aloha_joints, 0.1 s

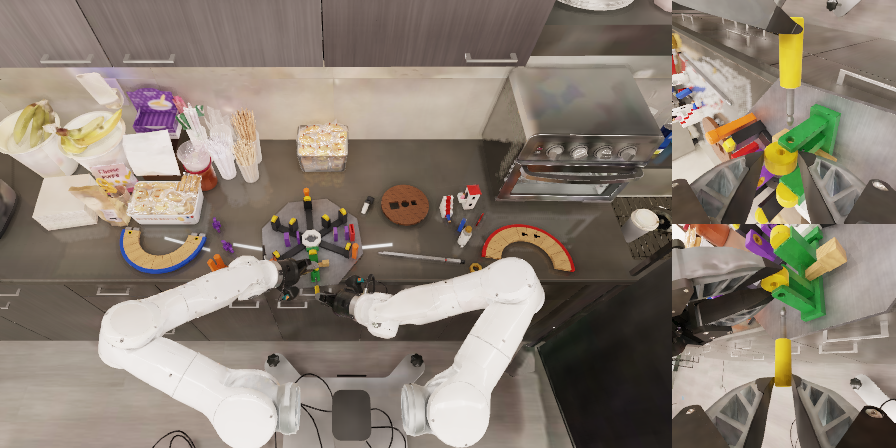R joints -162 55 139 -132 160 -27 -14, 339 82 67, 42 67 -61, 9 -70 -71, 12. L joints 143 28 -120 -119 20 -10 -8, 427 103 74, 41 -62 -67, -8 70 -71, 25. Camera -111 26 1234, 51 1 -86, 1 -100 -1
[2.501, 0.492, -2.103, -2.075, 0.357, -0.181, -0.136, 0.32, -2.824, 0.958, 2.421, -2.307, 2.796, -0.466, -0.248, 0.16]

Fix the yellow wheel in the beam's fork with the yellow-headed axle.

[2.517, 0.497, -2.101, -2.070, 0.368, -0.171, -0.125, 0.00, -2.824, 0.958, 2.421, -2.307, 2.796, -0.466, -0.248, 0.00]
